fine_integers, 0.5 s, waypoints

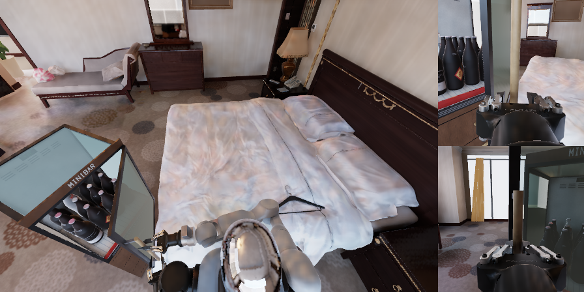R 131 412 419, -15 98 -14, 99 15 0, 17. L 135 395 212, 90 38 -22, 38 -92 0, 46. Camera -68 73 1261, 70 0 -72, 1 -100 1
13109,41204,41869,-11828,-13875,-10381,1670,13467,39455,21198,-22307,-4422,-17876,4576

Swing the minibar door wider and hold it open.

13604,39957,41869,-11828,-13877,-10380,0,8910,37497,22164,-22366,-4452,-17813,4633
